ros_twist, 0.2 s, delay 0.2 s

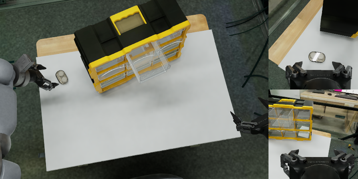R 312 -347 309, 81 19 -56, 27 -96 6, 102. L 619 308 77, 23 -41 -88, -88 -48 0, 89. Camera 101 60 1373, 29 -6 -95, -18 -98 0

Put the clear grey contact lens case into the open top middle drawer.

right_twist: {linear: {x: 0.000, y: 0.000, z: 0.000}, angular: {x: 0.00, y: 0.00, z: 0.00}}
right_gripper: {position: 0.102}
left_twist: {linear: {x: 0.013, y: -0.019, z: -0.049}, angular: {x: 0.01, y: -0.01, z: 0.01}}
left_gripper: {position: 0.088}
